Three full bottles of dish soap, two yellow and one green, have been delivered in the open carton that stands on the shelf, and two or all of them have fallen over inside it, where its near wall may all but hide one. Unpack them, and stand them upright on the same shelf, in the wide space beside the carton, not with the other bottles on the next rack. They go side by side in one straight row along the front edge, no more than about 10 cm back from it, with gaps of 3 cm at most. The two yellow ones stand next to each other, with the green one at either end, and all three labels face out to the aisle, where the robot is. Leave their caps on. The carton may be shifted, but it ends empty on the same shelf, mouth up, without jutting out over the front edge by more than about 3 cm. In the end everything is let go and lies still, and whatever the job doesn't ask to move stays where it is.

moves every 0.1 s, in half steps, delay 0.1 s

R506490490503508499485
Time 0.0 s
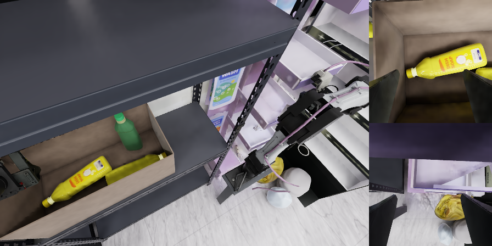C557 R621646372462557573589502545087 L377629289463558573589501545087

R510478478506516497485
R514458467510528494491
R512436463514534492500
R503412467518540492500
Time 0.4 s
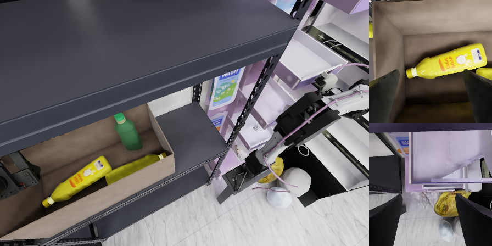C557 R624643367473556578594498534072 L377629289463558573589501545087

R496400470520544493500
R486392476521546496500
R480388479520548497500
R476388486522548498500
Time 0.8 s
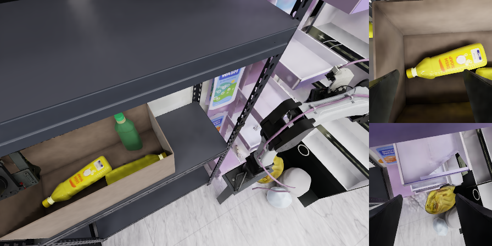C557 R624628361498550586598486511072 L377629289463558573589501545087

R473386487522548501500
R471392486523548504500
R474398485522550506500
R477408485524550507500
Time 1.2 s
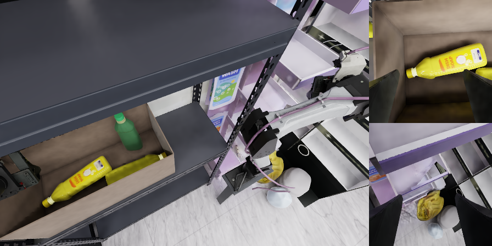C557 R621610359522538590596477486072 L377629289463558573589501545087

R479412484526552508500
R482420483528550507500
R484424484531548506500
R492430482534548505500
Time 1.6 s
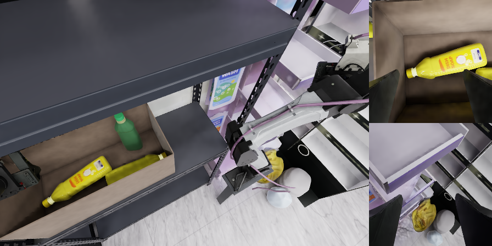C557 R618597357541525587590475465072 L377629289463558573589501545087

R497438480536548506500
R501442478538546505500
R506442473541546505500
R508442470544544504500
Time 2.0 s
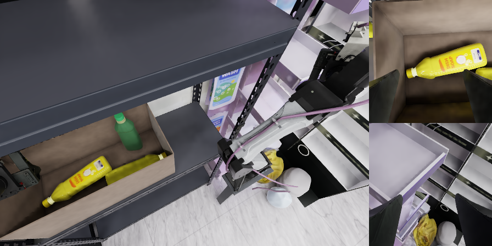C557 R615584356557506582581481445072 L377629289463558573589501545087

R511440467547542501500
R514442467550538501500
R515444465550536501500
R514448462551534503500
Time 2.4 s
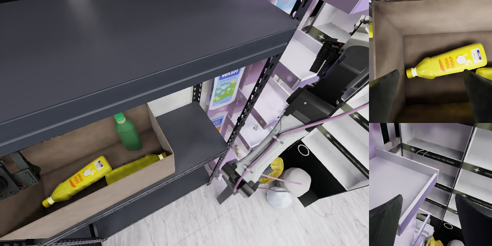C557 R614574355566484574574493433072 L377629289463558573589501545087

R514448459552530502500
R511452456554528503500
R507456456552524502500
R501462457551518503500
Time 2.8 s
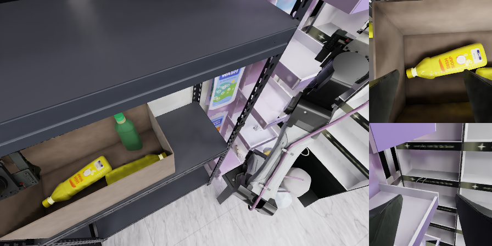C557 R613565353569462561569511429072 L377629289463558573589501545087

R502466455549514502500
R497470457547510501500
R489472462546504500500
R485476466544498499500
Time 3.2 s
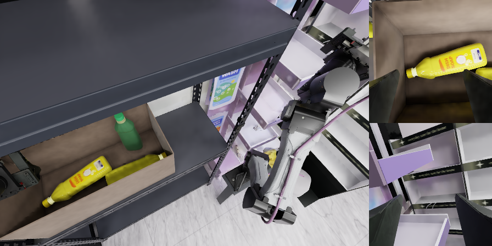C557 R610558349568443546570531435072 L377629289463558573589501545087

R485480466539498499500
R479482468539492497500
R475482470535490495500
R472484473533488494500
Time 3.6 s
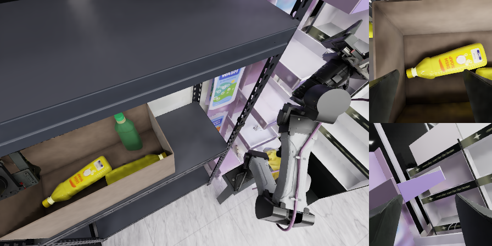C557 R606553346564431535574542448072 L377629289463558573589501545087

R468484475533484491500
R466486479526484490500
R462484481527482488500
R458484485525480484500
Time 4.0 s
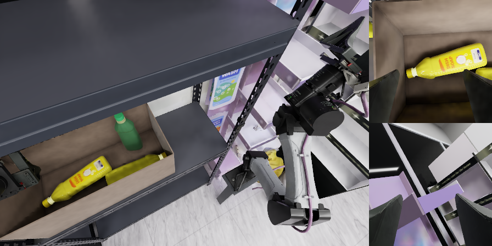C557 R600549339556420522582550473072 L377629289463558573589501545087

R460490498517484482500
R462492506510486483500
R465492505509488484500
R469492503506492485500
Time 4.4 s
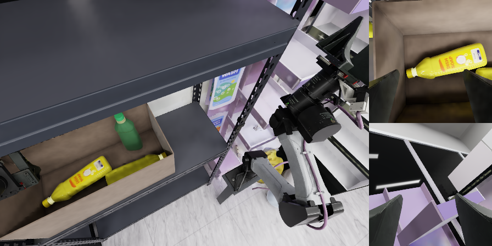C557 R595547337548414517588546488072 L377629289463558573589501545087

R474494506505494487500
R475496507504496489500
R476496505504494489500
R476496505503494490500
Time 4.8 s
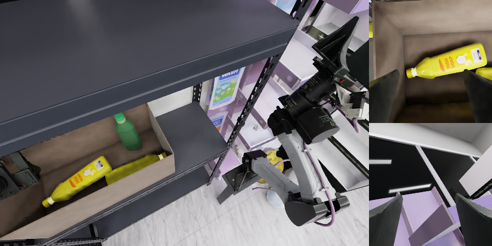C557 R592546336543411514590543495072 L377629289463558573589501545087

R480498503503494490500
R485498506501498494500
R492500507
R494500506
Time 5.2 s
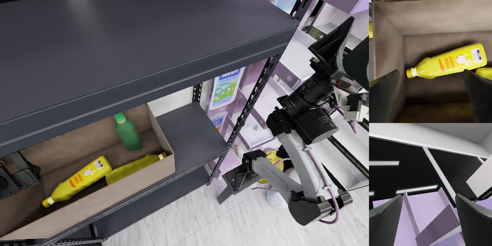C557 R590545336540409514592540499072 L377629289463558573589501545087

R496500507
R496500507
R496500507
R496500507
R496500507
R496500507
R496500507
R496500507
R496500507
R496500507
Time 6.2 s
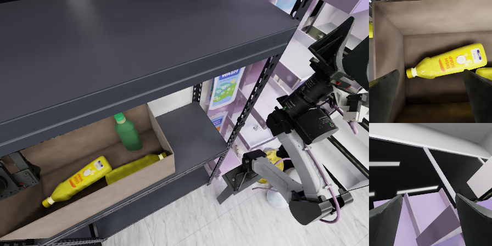C557 R589545336540409514592540498072 L377629289463558573589501545087

R498500503
hold
hold
hold
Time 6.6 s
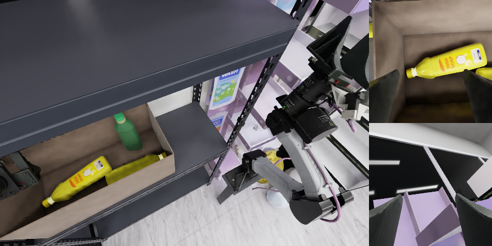C557 R589545337539409514592539498072 L377629289463558573589501545087

R480498491508490491500
R458496481517480482500
R439498477521472475500
R430498474519470470500
R424504476518472464500
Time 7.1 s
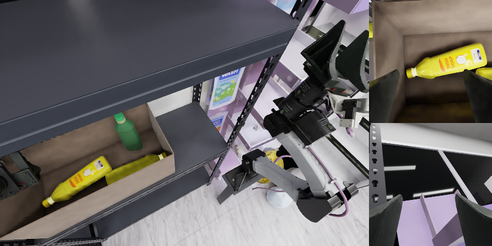C557 R581545335529405510594530517072 L377629289463558573589501545087

R424508469519474462500
R427514459521474463500
R431516452521474463500
R434522449519476462500
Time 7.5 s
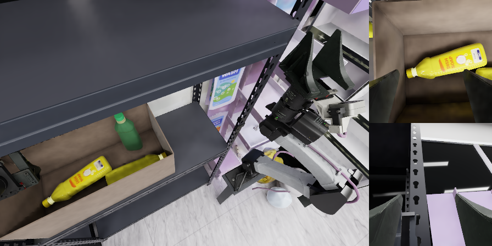C557 R567547333507400506593509535072 L377629289463558573589501545087

R433530451517476461500
R436538450516476463500
R440544452517476466500
R466530463513486477500
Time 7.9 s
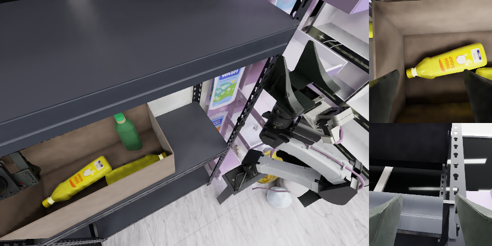C557 R554553327484401499585485550072 L377629289463558573589501545087

R469534466511486476500
R465542464509484475500
R474536469508486482500
R473538471506486481500
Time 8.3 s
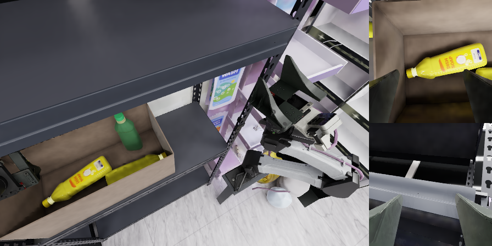C557 R546559322469405492576470558072 L377629289463558573589501545087

R467546477503486474500
R477540480502488480500
R474538485500488479500
R461542492496486475500
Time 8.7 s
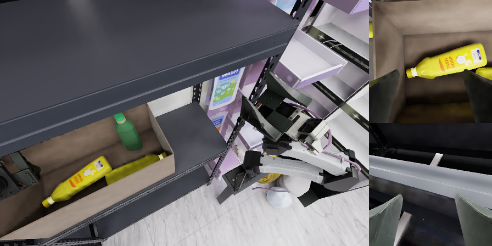C557 R538566319456411488566459563072 L377629289463558573589501545087

R465536497494488478500
R462532499489488478500
R451534505487488474500
R457528508487492479500
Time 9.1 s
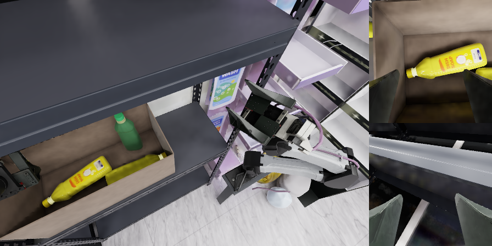C557 R528574320441420488554450568072 L377629289463558573589501545087

R449524513483492477500
R437528518482492471500
R448518519481494476500
R453508517481494480500
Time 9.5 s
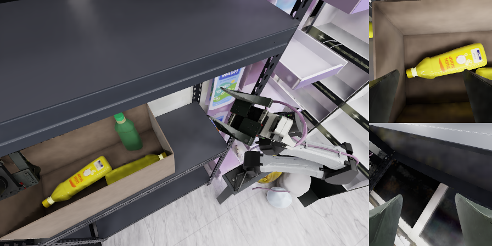C557 R516582322427432490541445573072 L377629289463558573589501545087

R453504517480496479500
R459502516481496480500
R456506517480496479500
R453506519478498478500
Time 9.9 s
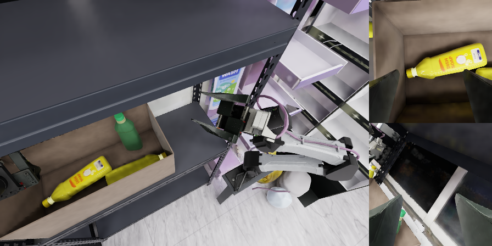C557 R507587324418443492531445577072 L377629289463558573589501545087

R461502517480498482500
R458508518479500481500
R453508517478500478500
R461500517480500482500
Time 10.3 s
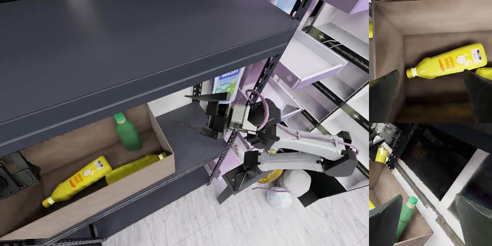C557 R496595326409459495519447583072 L377629289463558573589501545087

R458506518480502482500
R455508518480502479500
R463502516482502483500
R461506517481502480500
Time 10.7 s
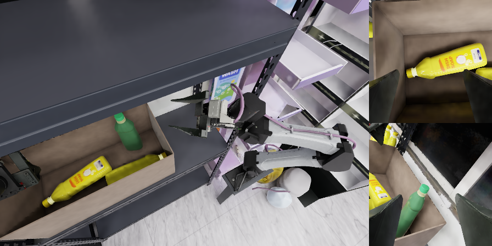C557 R487601328404474496510450586072 L377629289463558573589501545087

R456510517480502479500
R464500514481502485500
R461508517481504480500
R455516518480504478500
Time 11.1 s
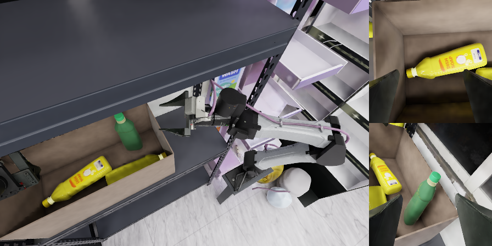C557 R477612331400494497500458591072 L377629289463558573589501545087

R465496517485504487500
R464506519482504483500
R459512520482504479500
R462504518484502484500
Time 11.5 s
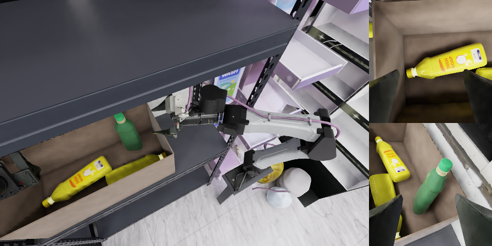C557 R470618332400508497494464593072 L377629289463558573589501545087

R462512522483502481500
R459514528482502479500
R463506525484502484500
R461512529482502483500
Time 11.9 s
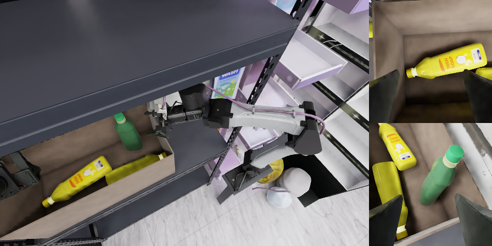C557 R462628336404527495488474596072 L377629289463558573589501545087

R460516530481502480500
R460512530484502484500
R459520532484500484500
R460518535484500484500
